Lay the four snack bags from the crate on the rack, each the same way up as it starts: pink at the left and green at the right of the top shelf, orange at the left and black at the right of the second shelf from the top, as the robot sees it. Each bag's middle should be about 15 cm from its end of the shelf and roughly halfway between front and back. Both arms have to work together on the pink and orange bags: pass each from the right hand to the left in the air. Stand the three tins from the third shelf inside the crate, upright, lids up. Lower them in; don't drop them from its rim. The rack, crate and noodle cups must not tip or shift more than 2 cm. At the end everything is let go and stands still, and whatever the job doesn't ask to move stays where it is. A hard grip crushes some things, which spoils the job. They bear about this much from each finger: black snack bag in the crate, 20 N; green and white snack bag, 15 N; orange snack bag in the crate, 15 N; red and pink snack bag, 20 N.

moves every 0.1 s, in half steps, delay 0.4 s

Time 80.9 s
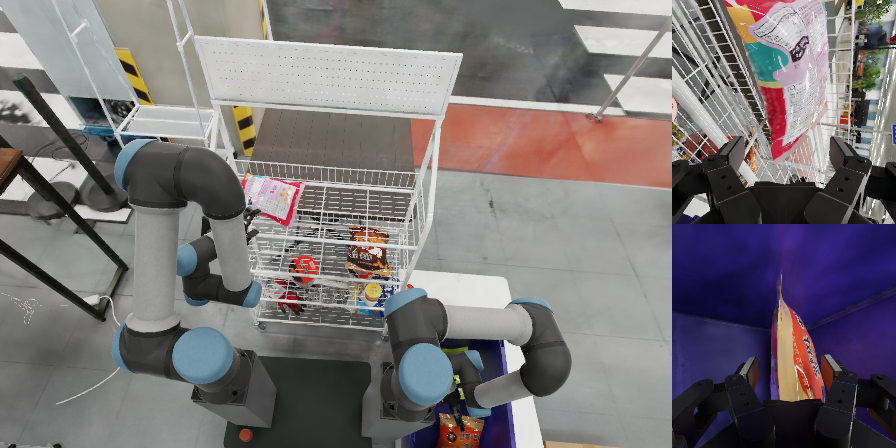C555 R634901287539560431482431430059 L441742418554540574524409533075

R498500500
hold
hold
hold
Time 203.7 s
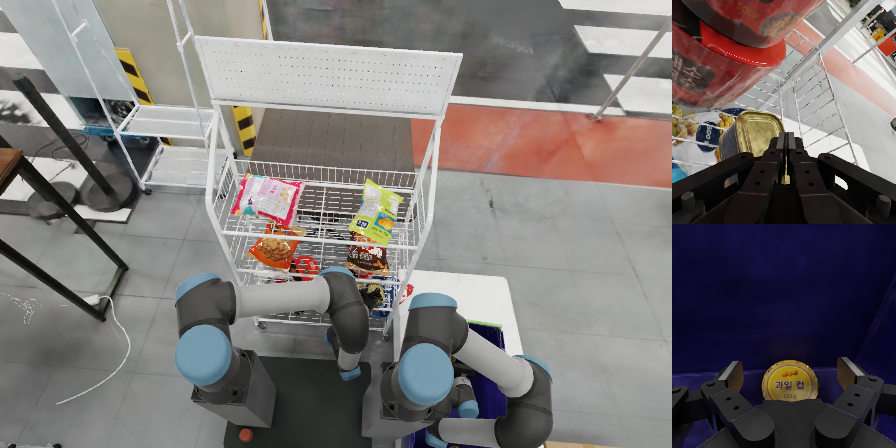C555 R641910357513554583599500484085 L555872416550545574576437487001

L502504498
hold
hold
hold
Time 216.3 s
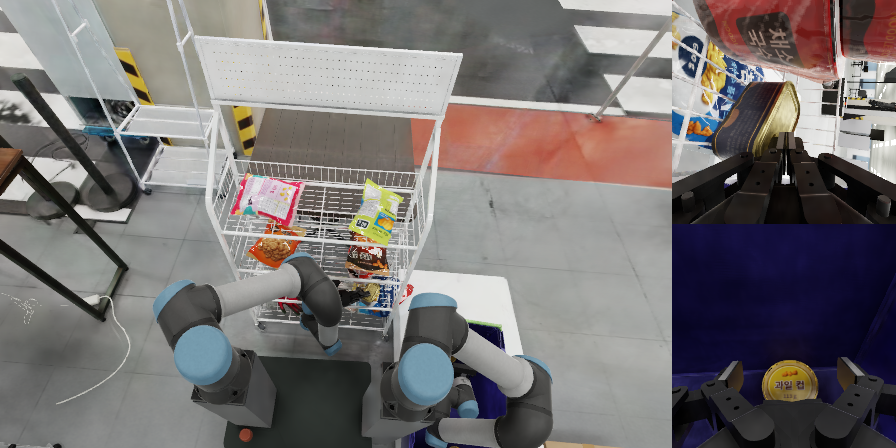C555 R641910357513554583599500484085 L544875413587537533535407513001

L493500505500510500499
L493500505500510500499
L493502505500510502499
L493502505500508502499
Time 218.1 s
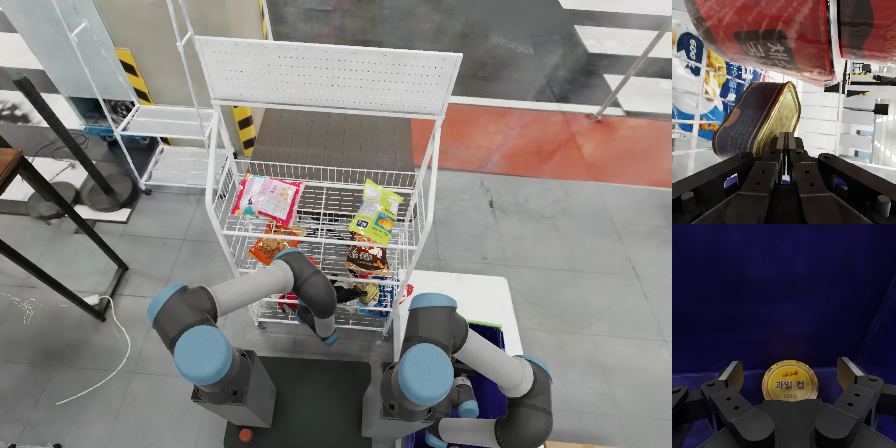C555 R641910357513554583599500484085 L541875414590538522537407508001

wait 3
L492488499501500496499
L480476495503500492499
R495486503495500507500 L453466479508490489499
R489472506489500517500 L424460465512480488499
R474432510473502534500 L403460443512466502499
R461396517456506550500 L389464427512454516499
R447358517439512560500 L376462419508450542499
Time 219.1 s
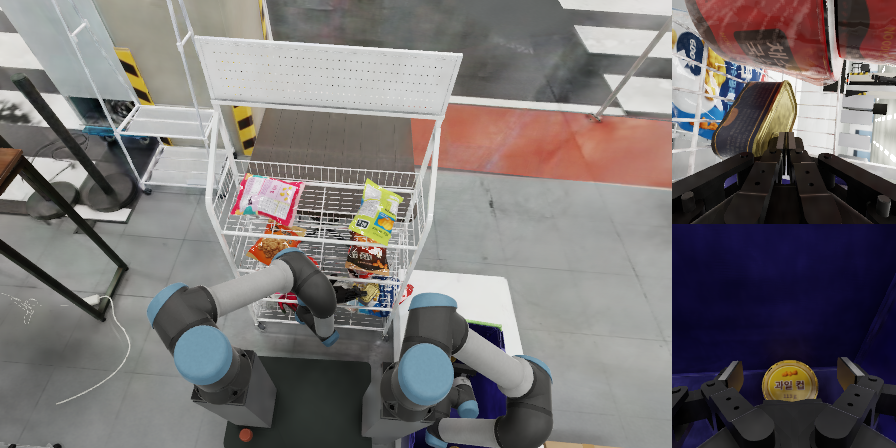C555 R641910357513554583599500484085 L540874413590537522536407508001

R437328517424518562500 L366456418503450563499
R428310512416524552500 L349440428494458584499
R422298507411528542500 L331424437484466597499
R415294504411532526500 L315408451470474597499
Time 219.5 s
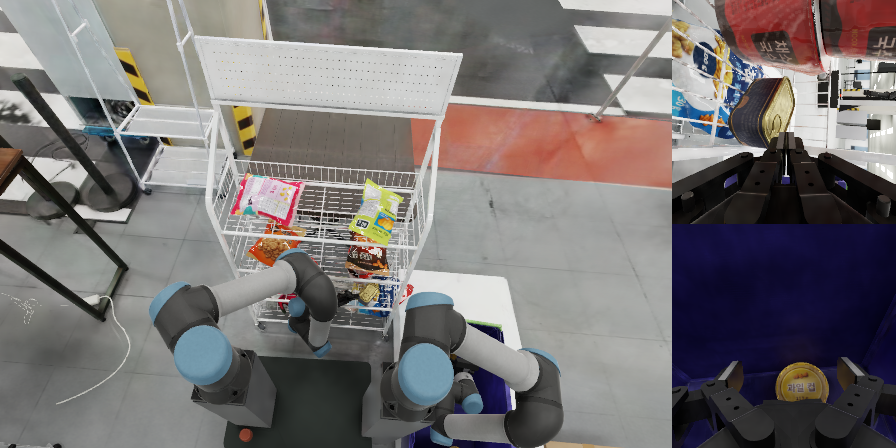C555 R638904359506563577598511483085 L530870407587536534535407508001

R411292501413534514500 L304396459457478591499
R399296499417532498500 L295386464446478577499
R391302498421530489500 L292382468440474564499
R371316497427524477500 L290380468438470550499
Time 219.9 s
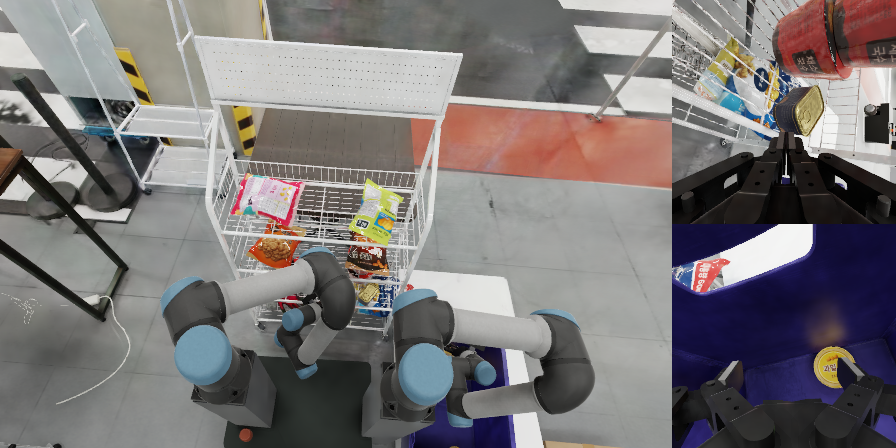C555 R630883361493585553591527469085 L513865398564560547560422519001

R357330497431516472500 L290378468440464540499
R337354499440504465500 L293376466443458528499
R322374500447494462500 L295376466448452523499
R309400507457482459500 L295376466455446516499
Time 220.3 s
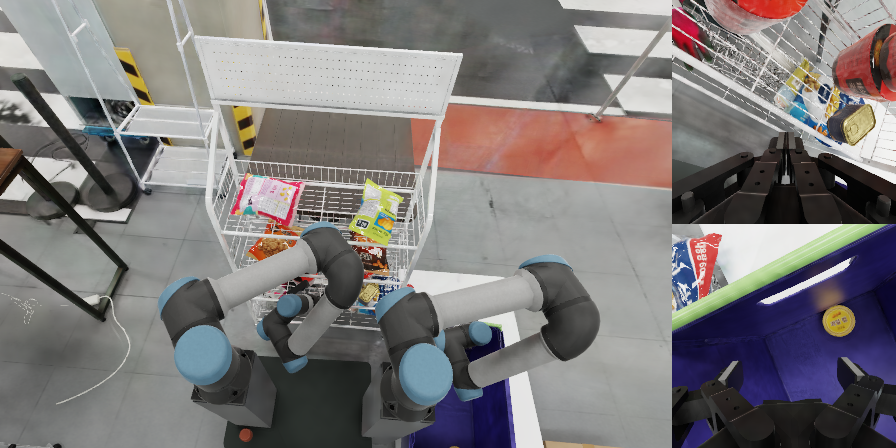C555 R618859361495598520585515450085 L489853394535586537579452538001

R300420511466474457500 L296376468460442512499
R295448521479464452500 L296378474467434507499
R292470528489456448500 L297378479473430506499
R294502539506450442500 L296380489481424503499
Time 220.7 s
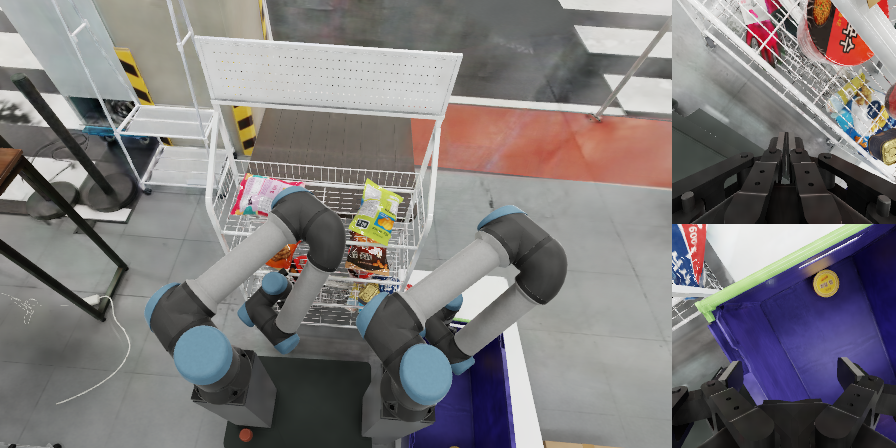C555 R599841361507600493584491446085 L465839390517597519576475560001

R297528547523446437500 L297380495488422502499
R304558554545446438500 L297382507496420501499
R308580559563446440500 L300382515500420502499
R317602562586454452500 L317392524506426501499
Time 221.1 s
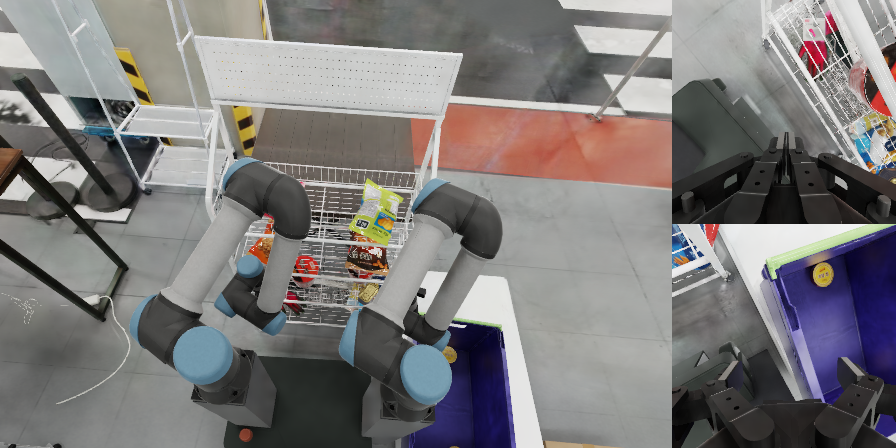C555 R574834364527595484586469460085 L440825388509599507559488580001

R327614564600460464500 L336402531508434501499
R352624570611476486500 L371422528508450501499
R374630573619488505500 L402440524508462501499
R419628587609504526500 L437460519506476501499
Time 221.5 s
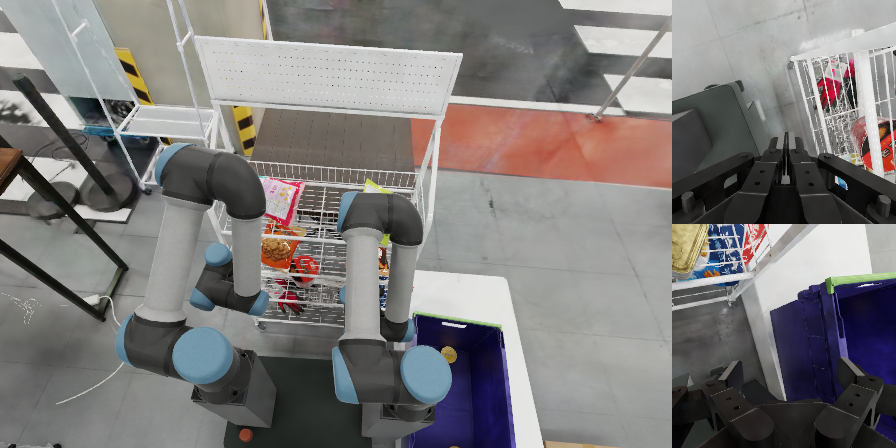C555 R554839369550587502584452473085 L419813388507600506534492594001

R457626599601514543500 L462476513504486501499
R497610605578518546500 L478486509502492500499
R523596606560520545500 L489492506
R533570590540516534500 L493494505
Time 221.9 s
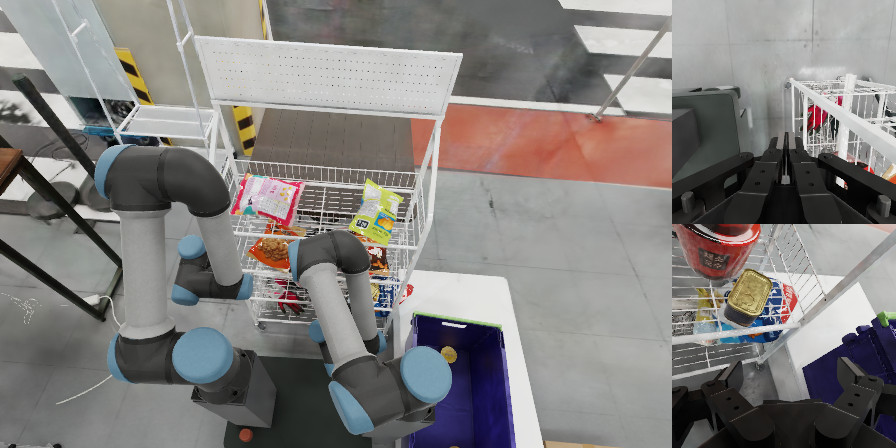C555 R532855380557567547582457463085 L400802392504599511508489599001

R534552572527512524500 L497494504
R526532546516508514500 L497496504
R516518529509504509500 L500496502
R510510514503502505500
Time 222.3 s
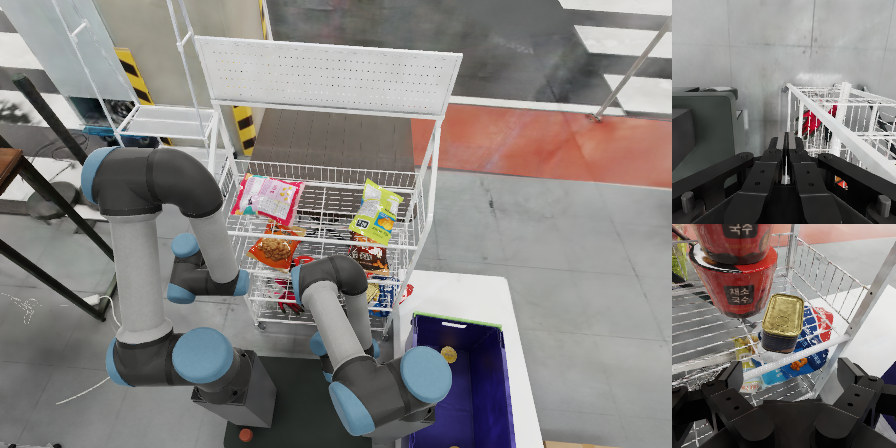C555 R529869392549557566584488447085 L397800393504599512503488599001

R505504507
R504502503
hold
hold
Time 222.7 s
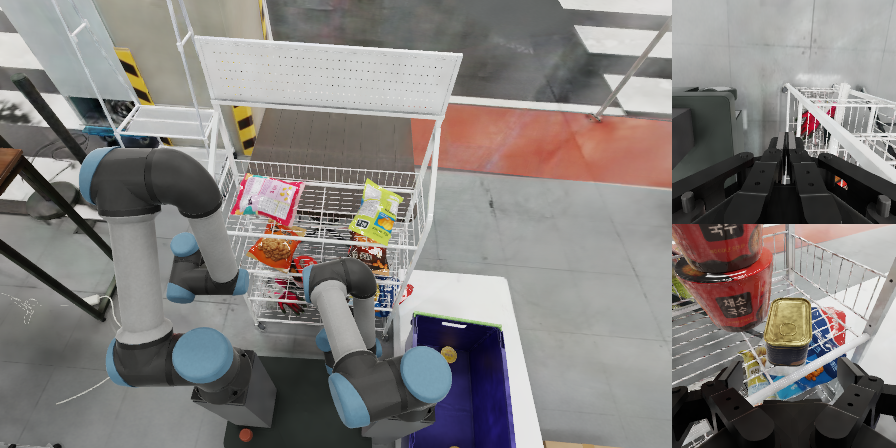C555 R533874399548555569583499444085 L396799393504599512503488599001

hold
hold
hold
R507508509500502500500
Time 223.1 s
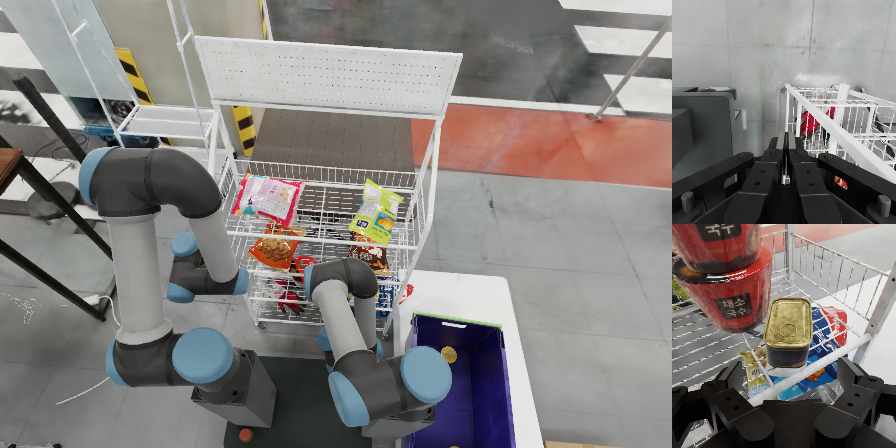C555 R533874400547555569582500443085 L396799393503599512502488599001

R513518520500504500500
R528534541500508500500
R540546558500510500500
R547548567500510500500
R550548570500508500500
R549540566
R546534561
R541526552
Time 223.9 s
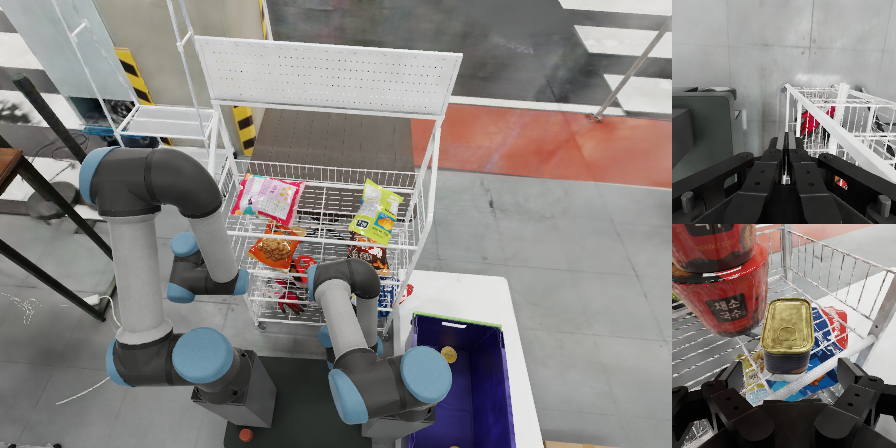C555 R536877404549555568581500441085 L396799393503599512503488599001

R534520545
R522510527500500500464
R512502514500500500464
R505498505500500500464
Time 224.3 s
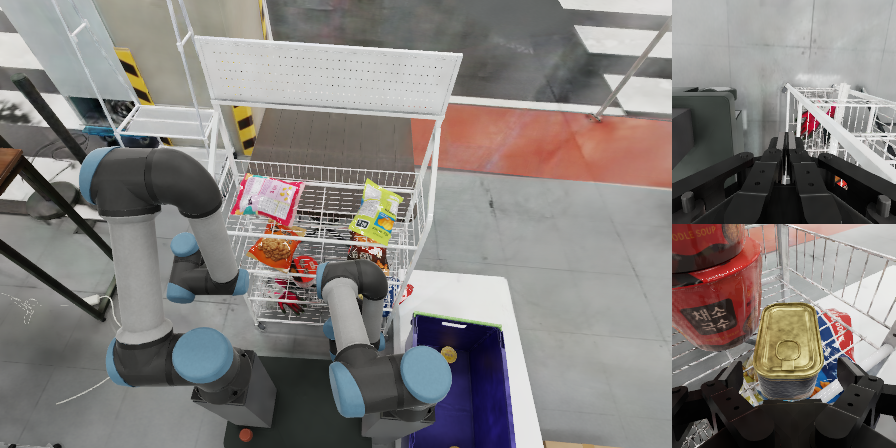C555 R542882412551555566579500439085 L396799393503599512503488599001

hold
R500498500500500500473
R500498500500500500488
R500498502500500500493
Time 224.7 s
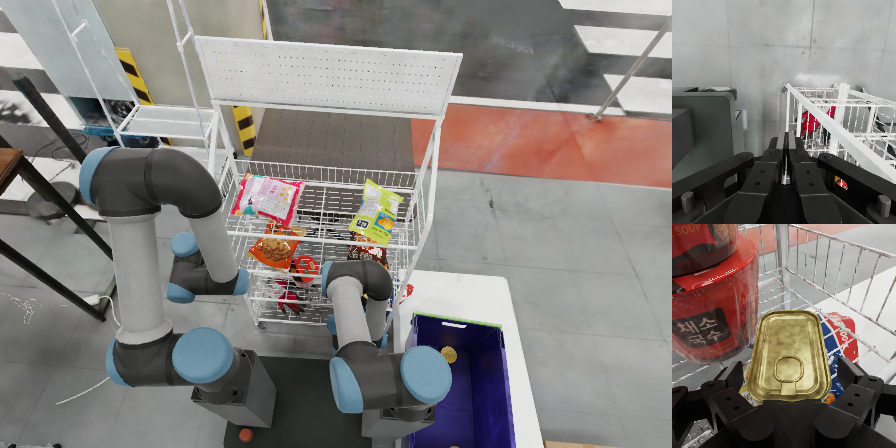C555 R545884416551555566579500439081 L396799393503599512503488599001

R500498502500500500493
R500498502500500500493
hold
hold
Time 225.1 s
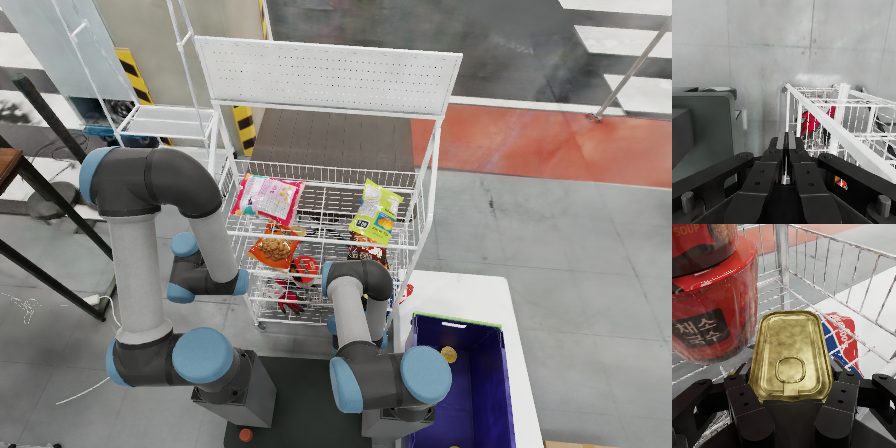C555 R545884416551555566579500439056 L396799393503599512503488599001

hold
R493486493 L500500502500500500540
R486476484 L500500502500500500540
R466462459 L500500502500500500540
R447452436498500498490 L500500502500500500540
R423436406495502493490 L500500502500500500540
R404420383490502486490 L500500502500500500540
R406398371484508486490 L500500502500500500540
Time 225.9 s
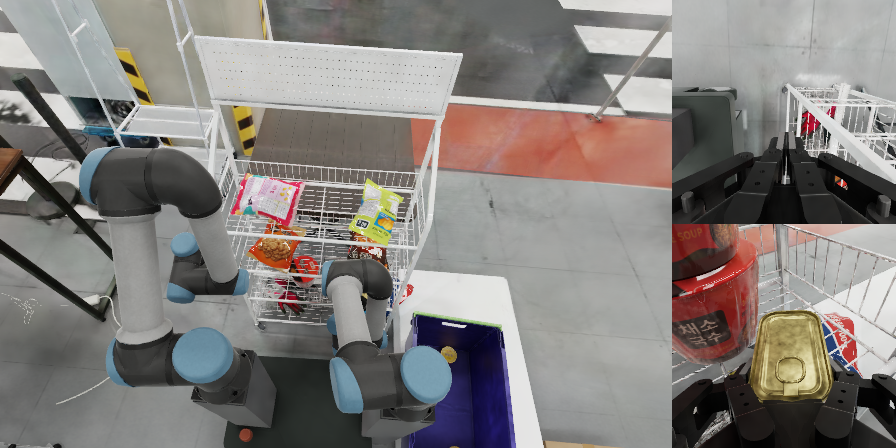C555 R545883416551555566579500439056 L396799393503599512503488599001

R414380366480512483490 L500500502502500500540
R456370370479528495490 L500500500502500500535
R494364376479544507490 L500500500502500500522
R542372377481568521490 L500500498500500500508
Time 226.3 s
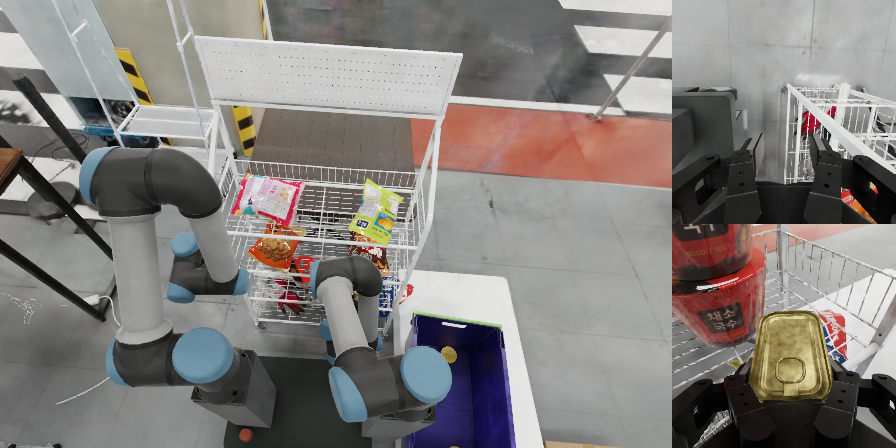C555 R536876406553555565579497439056 L396799393503599512503488599046

R579380376481588532490
R595400372482604538490
R604418372482616542490
R598436371486622538490
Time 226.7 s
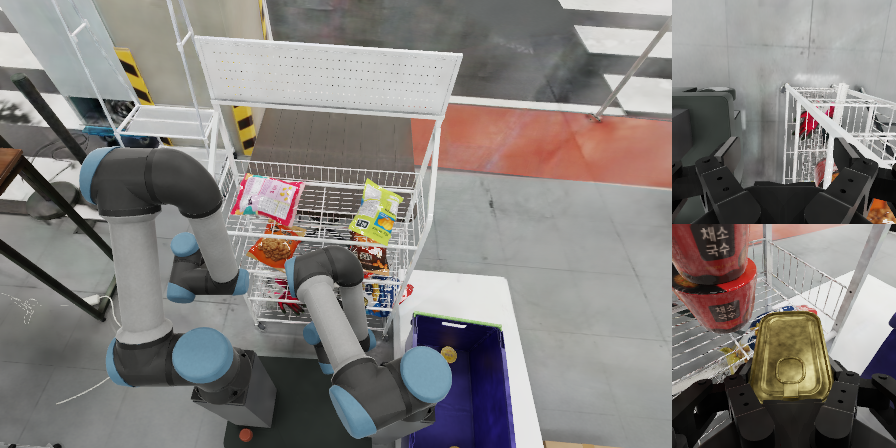C555 R529861391560559554572489432056 L396799394503599513503487599083

R589446373491626533490
R580452378497630522490
R576456382502632512490
R577454386504632499490
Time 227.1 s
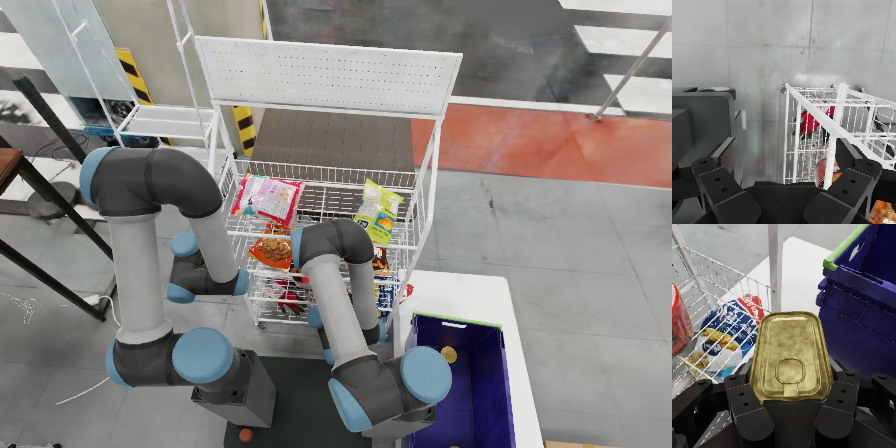C555 R540849377565572523542492409056 L396799393503599512503488599085

R579452390504632488490
R588448392501630478490
R597446391500630472490
R615446391496628469490
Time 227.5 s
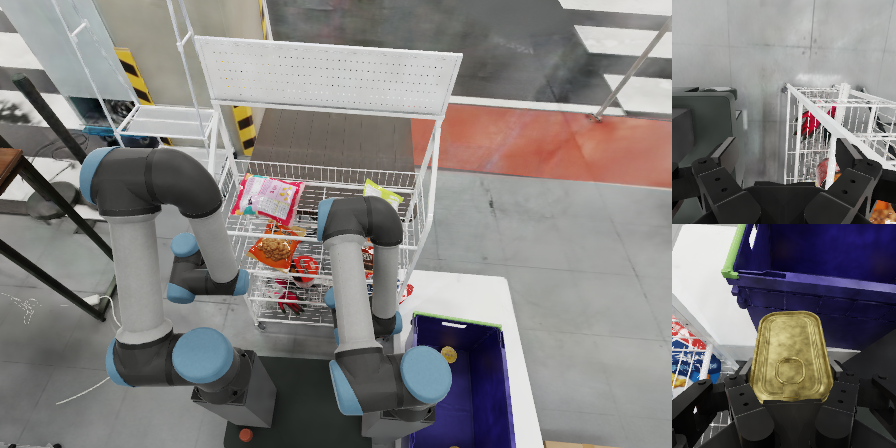C555 R550843362559580488491492401056 L396799393503599512503488599085

R629448389494628469490
R650462388491630477490
R664476384492630483490
R671508381489626492490
